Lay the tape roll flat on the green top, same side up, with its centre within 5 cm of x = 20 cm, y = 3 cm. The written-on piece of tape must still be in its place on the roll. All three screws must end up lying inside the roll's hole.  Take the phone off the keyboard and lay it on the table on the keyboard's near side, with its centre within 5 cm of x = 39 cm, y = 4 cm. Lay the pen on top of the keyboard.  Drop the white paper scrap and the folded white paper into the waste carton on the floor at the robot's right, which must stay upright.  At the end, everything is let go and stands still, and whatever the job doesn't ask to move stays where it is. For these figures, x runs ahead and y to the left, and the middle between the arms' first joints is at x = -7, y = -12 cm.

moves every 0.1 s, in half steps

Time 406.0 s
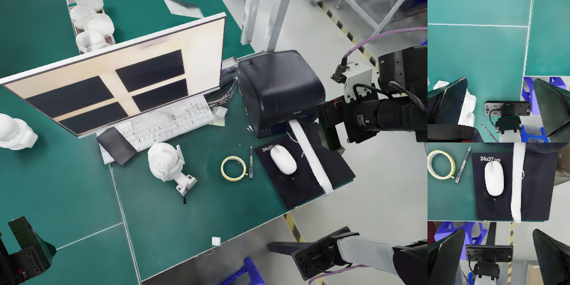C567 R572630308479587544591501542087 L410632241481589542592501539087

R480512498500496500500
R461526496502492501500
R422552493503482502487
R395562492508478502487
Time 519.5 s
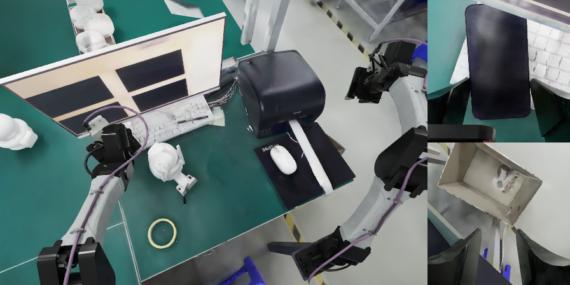C567 R627681367513586549597500474044 L417693324448560561575498566077

L499500506
L498502503
hold
L498504499
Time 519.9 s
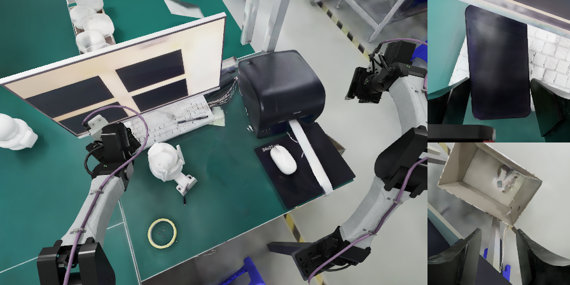C567 R627681367513586549597500474044 L417692325448559562575497566077

L500506500
L500506500
L500506500
L500504500
L500504500
L498504499
L507500483501512503490
L517494466503524506490
L530486443504540509490
L538458444511550509490
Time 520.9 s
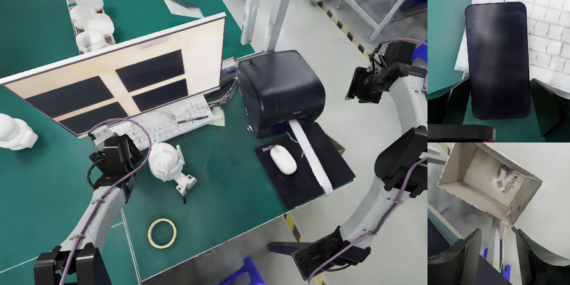C567 R627681367513586549597500474044 L420697316452561564581501559077

L544438454517554507490
L544438458518554505490
L544450454514552503490
L545464447508552502490
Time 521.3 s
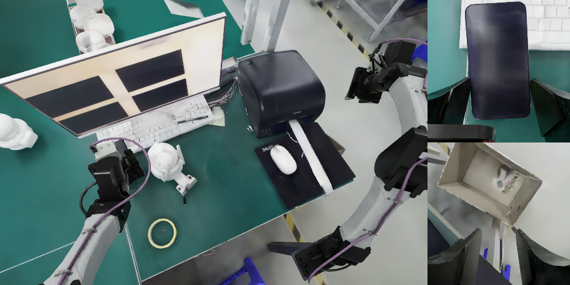C567 R627681367513586549597500474044 L425692305466558575592502540077

L548474442503548499490
L551478441501544498490
L548494442495536497490
L545508445489530496490
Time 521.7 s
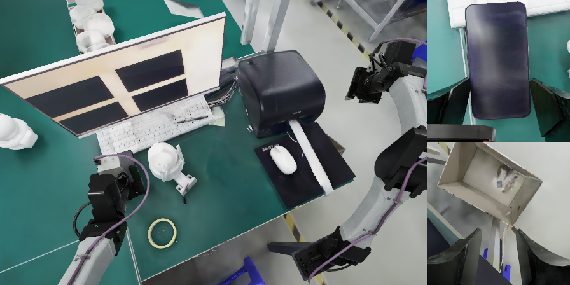C567 R627681367513586549597500474044 L430691295479559578597502525077

L535532458482522495490
L529554464479518493490
L524562470479514493490
L521570471476512494490
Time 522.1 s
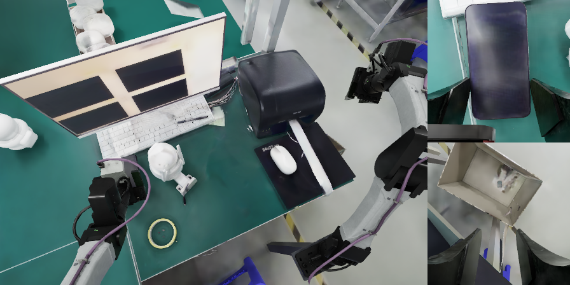C567 R627681367513586549597500474044 L432693292482562576598502521077

L520576472476510494490
L518578471474510493490
L517562473479508493490
L517546478483508493490
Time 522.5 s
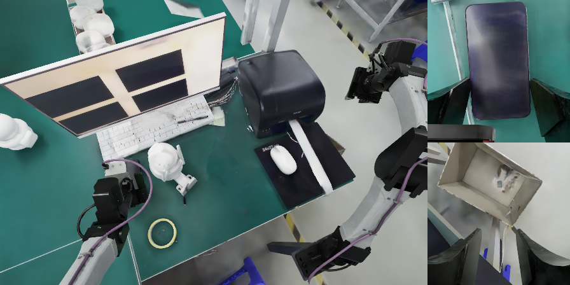C567 R627681367513586549597500474044 L432699290483567572598503520077

L517536482487508495490
L515534481488508493490
L514534483488508493490
L514534483488508493490
L514532483489508496490
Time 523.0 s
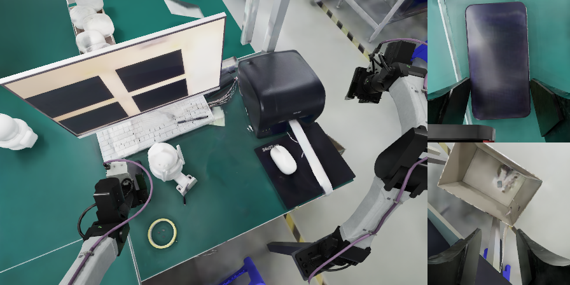C567 R627681367513586549597500474044 L433701290485569571598502518077

L511526485490506497490
L506514490495504497490
L504508493
L504508493
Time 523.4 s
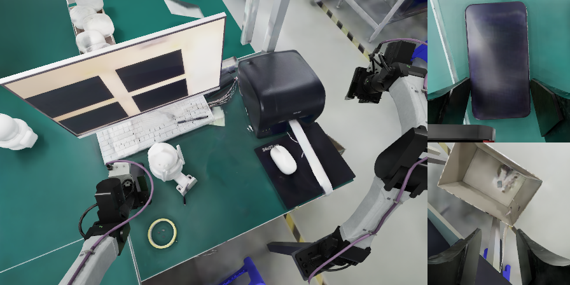C567 R627681367513586549597500474044 L434702289487570570599502516077

L504508493
L503508495
L503508495
L503508495
L503506495
L503506495
L500506496
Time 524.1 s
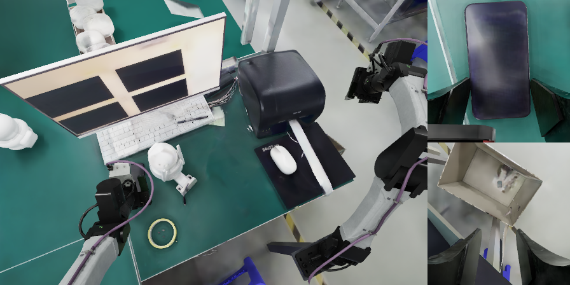C567 R627681367513586549597500474044 L435703289488570570599501515077

L500504496
L500504496
L499504497
L499504497
L499504497
L499504497
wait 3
L499502497499498502514
L499502497499498502511
L499502497499498502509
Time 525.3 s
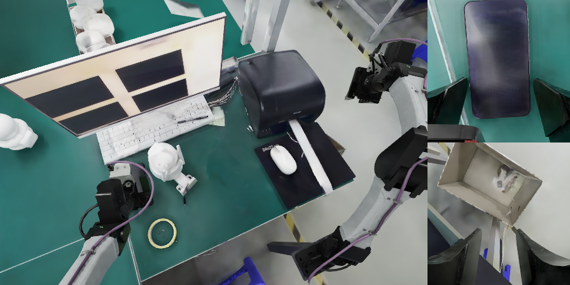C567 R627681367513586549597500474044 L435703288488571570599501515086

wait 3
L495474504506498501500
L495448509512498502500
L492398509525498505500
L491348511537498504500
L483314486538498505500
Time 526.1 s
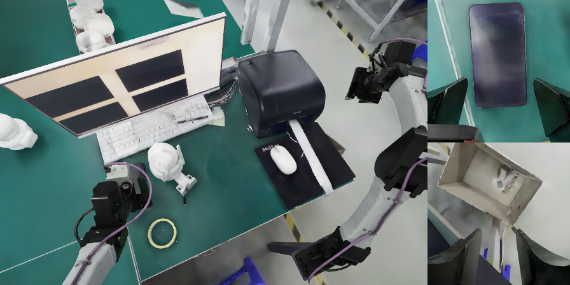C567 R627681367513586549597500474044 L435694287488567573599501516086

L477308460534500505500
L473352441519500504500
L481394439508502502500
L495444460502506501500
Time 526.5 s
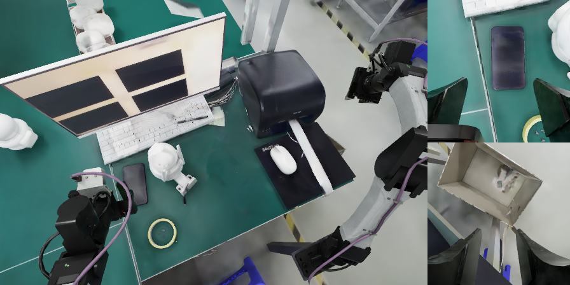C567 R627681367513586549597500474044 L430674279485559579598500519086

L502466480502508501500
L504466497507508504500
L502460505511506504500
L501456510513506505500
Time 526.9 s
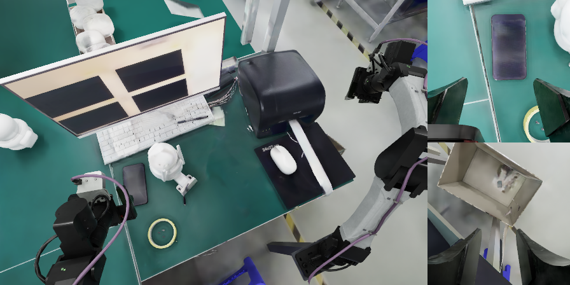C567 R627681367513586549597500474044 L431675276486563576598500518086

L500454512515506506500
L500458512513504505500
L499464511511504504500
L499476511508502502500
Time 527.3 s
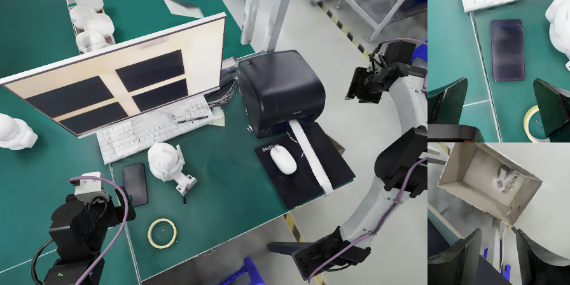C567 R627681367513586549597500474044 L431672276487560579599501516086

L499482511506500501500
L497484510506500501500
L497486510506500501500
L498488508
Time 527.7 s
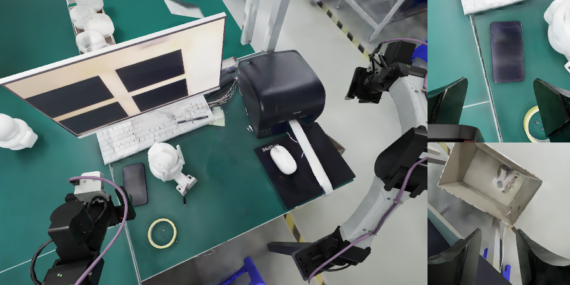C567 R627681367513586549597500474044 L431671277487559579599501516086

L498490508
L499492506
L498494503
hold
